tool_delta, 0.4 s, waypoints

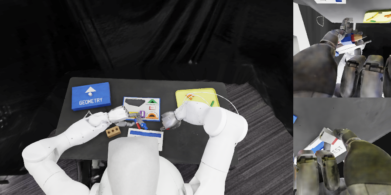R 136 1079 300, 3 100 1, 100 -3 0, 19, tips -42 -83 196, -42 -108 196, -22 -77 99, -3 -78 93, 16 -85 82. L -63 995 326, 76 65 4, 47 -60 65, 37, tips -50 70 198, -51 117 198, -28 75 100, -8 77 94, 9 86 86. Camera 1154, 0 90 43, 100 0 0

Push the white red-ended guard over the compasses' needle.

R513485488505498522485t500500500m500500500 L494520501500507523493t500499500r500500500l500500500
